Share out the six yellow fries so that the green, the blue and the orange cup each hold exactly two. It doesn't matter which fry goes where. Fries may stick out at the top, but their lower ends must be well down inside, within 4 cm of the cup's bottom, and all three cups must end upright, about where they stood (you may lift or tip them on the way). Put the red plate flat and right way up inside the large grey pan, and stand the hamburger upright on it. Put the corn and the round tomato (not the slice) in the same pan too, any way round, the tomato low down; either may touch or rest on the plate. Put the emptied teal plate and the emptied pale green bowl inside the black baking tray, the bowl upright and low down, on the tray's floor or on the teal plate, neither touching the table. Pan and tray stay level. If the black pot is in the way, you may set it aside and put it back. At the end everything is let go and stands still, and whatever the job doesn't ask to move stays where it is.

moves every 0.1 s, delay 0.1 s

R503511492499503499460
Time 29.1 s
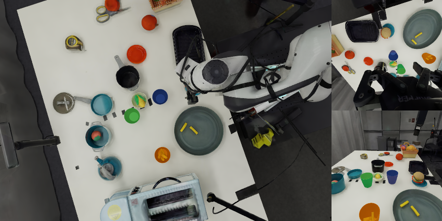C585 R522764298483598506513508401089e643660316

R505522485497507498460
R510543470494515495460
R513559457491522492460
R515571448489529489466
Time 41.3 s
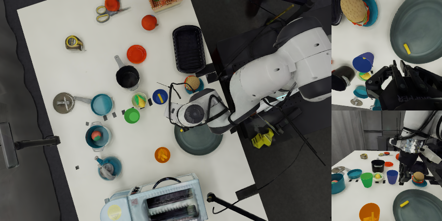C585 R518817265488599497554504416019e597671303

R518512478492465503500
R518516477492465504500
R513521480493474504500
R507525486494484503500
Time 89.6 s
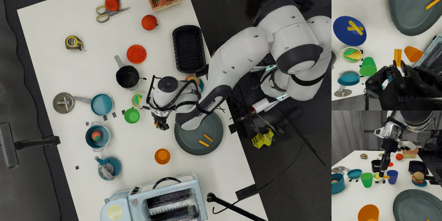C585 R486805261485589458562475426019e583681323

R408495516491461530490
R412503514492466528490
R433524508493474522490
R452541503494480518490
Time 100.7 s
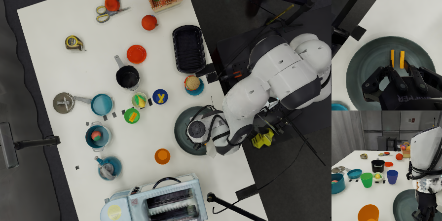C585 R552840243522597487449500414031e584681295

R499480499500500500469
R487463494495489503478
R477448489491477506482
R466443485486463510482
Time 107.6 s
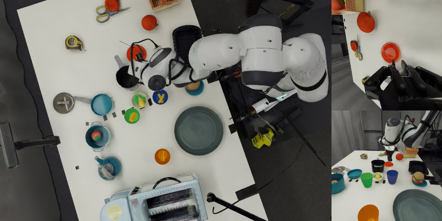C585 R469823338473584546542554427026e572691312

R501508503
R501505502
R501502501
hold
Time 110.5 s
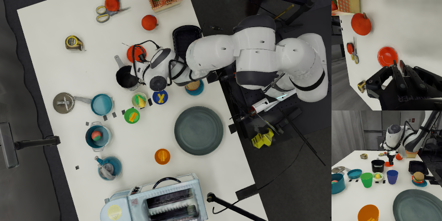C585 R472833340475585547543553427018e568695313

R487524502500500503500
R487518502500500503500
R487514503500500503500
R487512504500500503500
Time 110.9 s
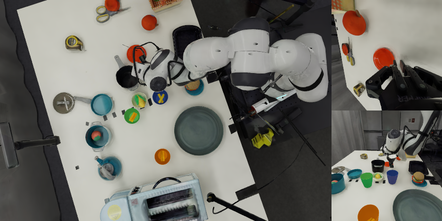C585 R472838340475585547544553427018e566699313

R486510506500500503500
R486509508500500503500
R485508509500500503500
R485508509
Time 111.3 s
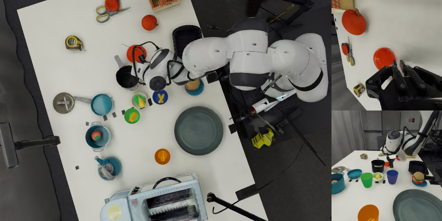C585 R471839342475585547543553427018e565700313

R485508509
R486509508
R487509507
R487509506
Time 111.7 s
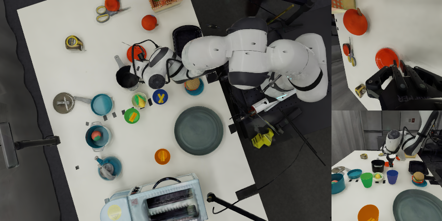C585 R470839344474584547542554427018e565701314

R488508505
R489508504
R490508503
R490508502
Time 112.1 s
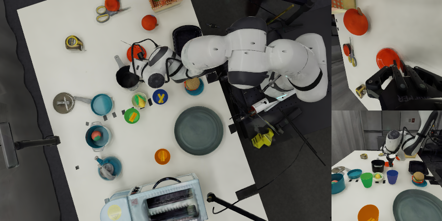C585 R469839345474584547542554427018e564701314

R490508502
R491507502
R494506501
R496503500
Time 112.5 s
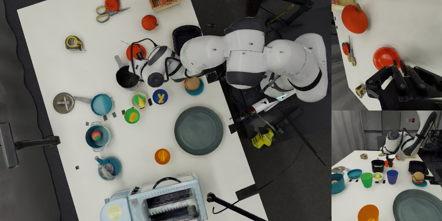C585 R467841345473584547542554427018e564703314

R498501499
R501501498
R502500498
R502500498
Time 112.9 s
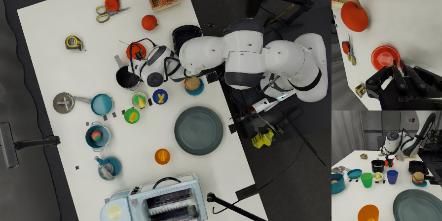C585 R466841345472584547542554428018e563704314

R502500498
R502500498
R502500498500501500482
R502500499500501500482
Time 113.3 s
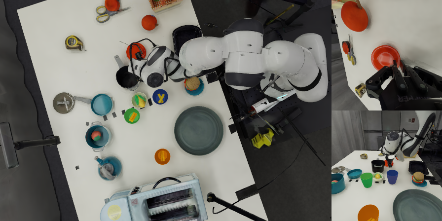C585 R466841345472584547543555428016e563704314

R502500499500501500484
R502498501500501500494
R501487502
R501476503
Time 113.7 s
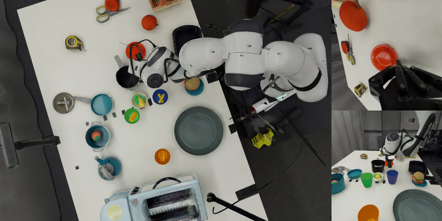C585 R466841345472584547543554428000e563703313

R500452503
R501430504
R507418503
R513413500501501498500
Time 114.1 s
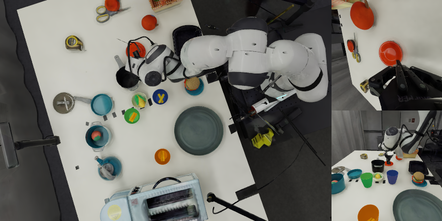C585 R463831345471583547541555427000e566699313

R529425482501502497500
R543438465501502497500
R558456445501503497500
R568469432502503497500
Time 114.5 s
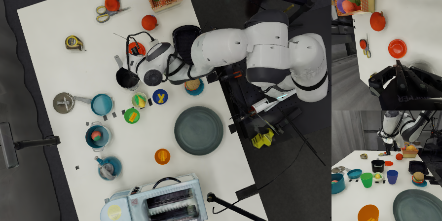C585 R467809339471583548540556427000e578685311

R574479426502505498500
R575483425503505499500
R574485429504505500500
R571485432505505501500
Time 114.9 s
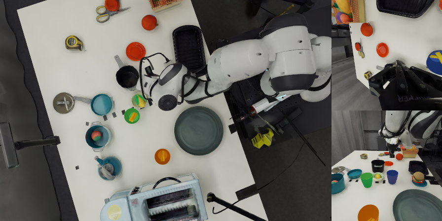C585 R486807314475583549538555426000e588676305

R569484434505505502500
R567484434505505503500
R566484434504505503500
R565485434504505502500
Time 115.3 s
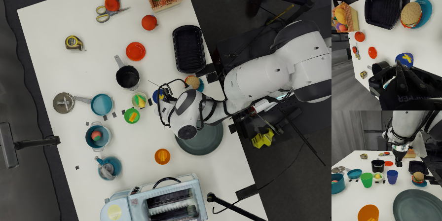C585 R505806291476582553535558426000e597672299

R564485434504505502500
R562486435505505502500
R561490435505505503500
R559494435505505503500
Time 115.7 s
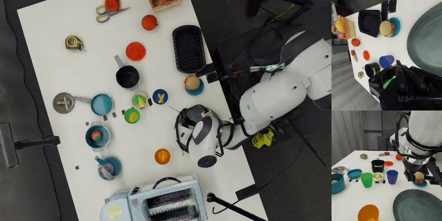C585 R525805269478580556532560426000e602670293

R552506442504504503500
R545518447504504503500
R529540466503504502500
R516557483503504501500
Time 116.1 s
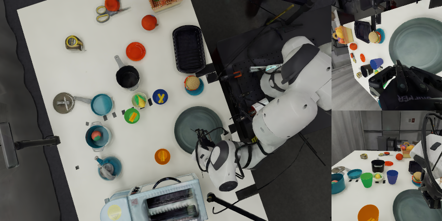C585 R542809252477579557529562427000e603673285

R505562496503503501500
R496563500502502502500e468536470
R491550499e475530476
R490537498501499503500
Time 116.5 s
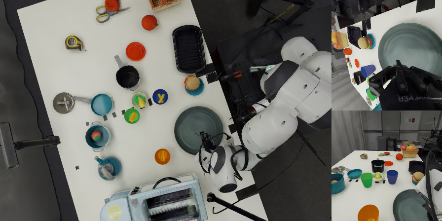C585 R546828252481578560527563427000e595681278

R490525496500498504500
R490518495500498504500
R490510496500498504500
R490504496500498503500
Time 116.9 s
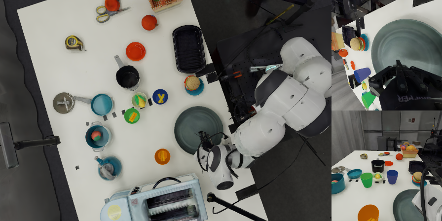C585 R546835252481578560527563427000e592686274

R490500496500498503500
R490498496500498504500
R491498496500498504500
R491498497500498503500
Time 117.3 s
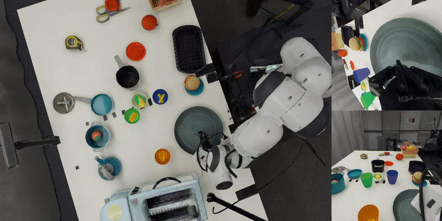C585 R546836252481577560527563427000e591687273

R493498498
R495499499
R498499500
hold
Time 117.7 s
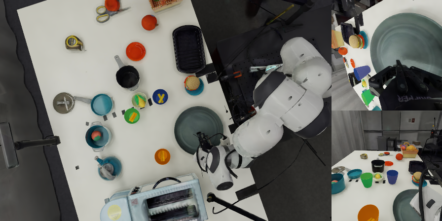C585 R544835251479577560527564428000e591687273

hold
hold
R502487504500500500518
R504475508500500500518
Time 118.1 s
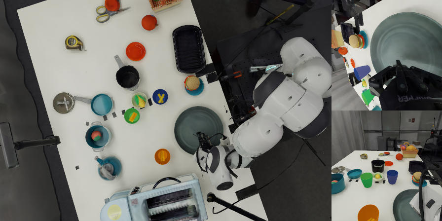C585 R544835251478577560527564428002e591686274

R493462526500499500516
R484451545499499499507
R470451566499498498500
R460455578498496497500
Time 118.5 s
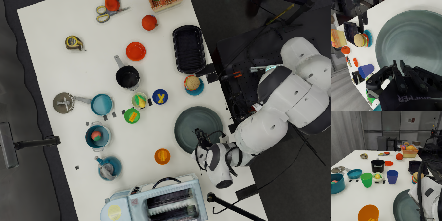C585 R538827258477577560525564428018e593681279

R455465583497495497500
R455473582496494496500
R456478579496494496500
R455481576496493496500
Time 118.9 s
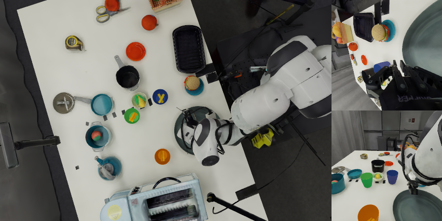C585 R521819283476578558528562427018e594675291

R454481573496493497500
R453482572496493497500
R451481572496493497500
R448481571496493497500
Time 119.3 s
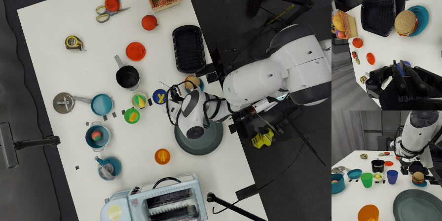C585 R505814305476580554533560427018e592674300

R445481571496493498500
R443484571496493498500
R441491570497493498500
R439498569497494498500
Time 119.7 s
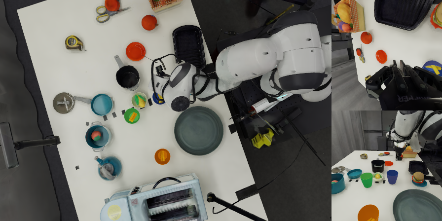C585 R489808328473582551537557427018e588675308

R442513558497495498500
R445525548497496498500
R456542525497497498500
R466554508497498498500
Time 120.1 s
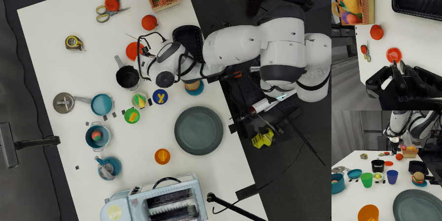C585 R474811345472583549540556428018e580682313

R476551496498498498500
R482542493
R487524494
R490510496
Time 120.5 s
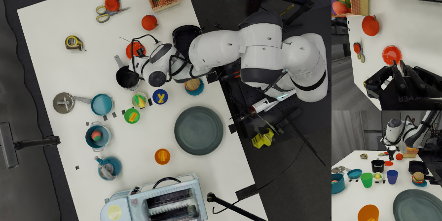C585 R470825344474584548543555429018e571691314

R492501498
R495497499
R496498499
R498499499
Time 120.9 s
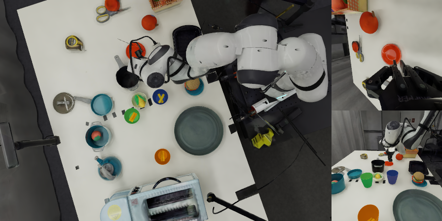C585 R468826343473583548543555429018e570693313

hold
hold
hold
hold
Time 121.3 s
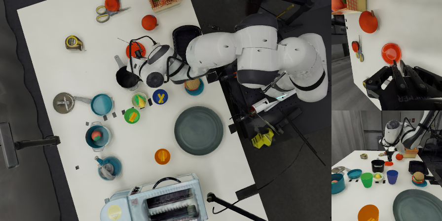C585 R467825343473584548542555427018e570693313

hold
R496504509
R491508518
R484513528
R479517534
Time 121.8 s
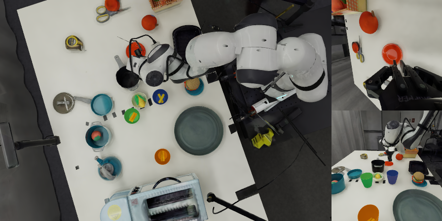C585 R466826346473584548541555427018e568695315

R475521537
R474524536
R476525529
R479524522
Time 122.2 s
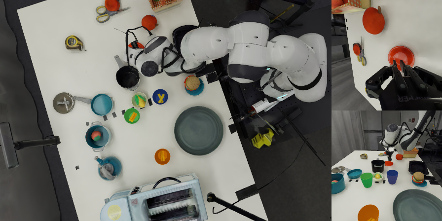C585 R461832358473584548541555427018e564702319

R484522512
R488520505
R491514500
R494508498
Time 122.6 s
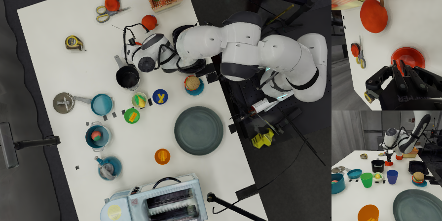C585 R458838361473584548541555427018e561708321

R495503499
R496501499
R497500499
R498501499
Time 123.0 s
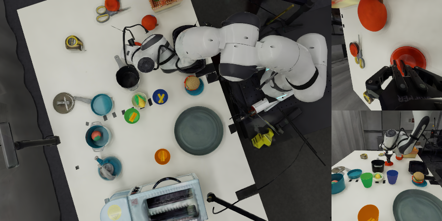C585 R457838361473584548541555427018e561709321

R499501499
R499502499
hold
hold
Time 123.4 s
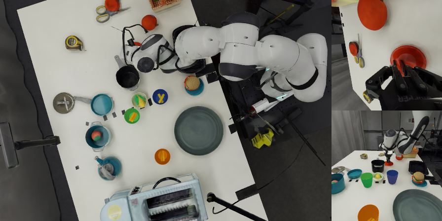C585 R457839361473584547542554428018e561710322

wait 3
R501501500
R501502500
R501504500
R501505500
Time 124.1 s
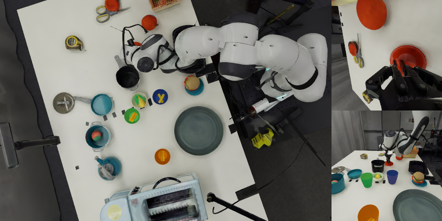C585 R457839361473584547542554427018e561710322

R500505500
R500505500
R500505500
R501506500
R501506500
R501507500
R501507500
R501507500
R501507500
R501508500
